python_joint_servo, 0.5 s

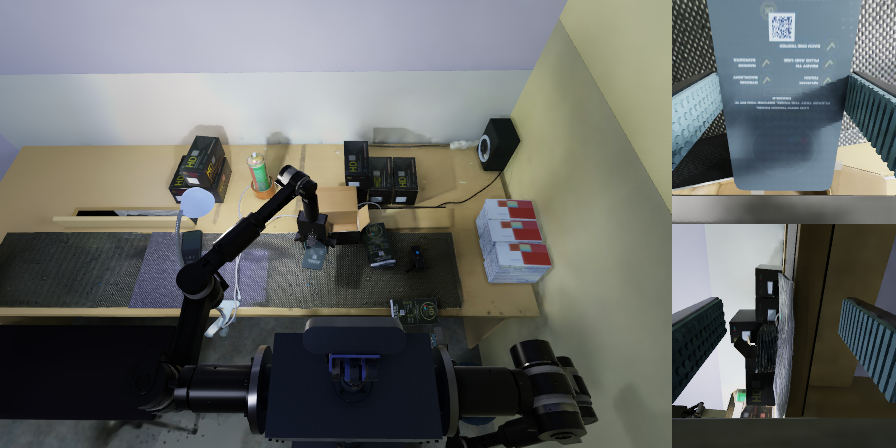R joints -102 50 -73 83 -99 53, 248 -309 10, 100 2 -1, -1 -7 -100, 70. L joints -1 93 -37 89 -91 -29, 509 114 146, 0 0 -100, 19 98 0, 73. Camera -106 18 1300, 53 2 -85, 1 -100 -2
right.servo_j([-1.786, 0.878, -1.266, 1.441, -1.730, 0.918])
right.gripper.move(0.070)
left.servo_j([-0.025, 1.618, -0.650, 1.554, -1.591, -0.502])
left.gripper.move(0.073)

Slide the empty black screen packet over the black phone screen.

right.servo_j([-1.786, 0.879, -1.238, 1.426, -1.729, 0.999])
left.gripper.move(0.069)
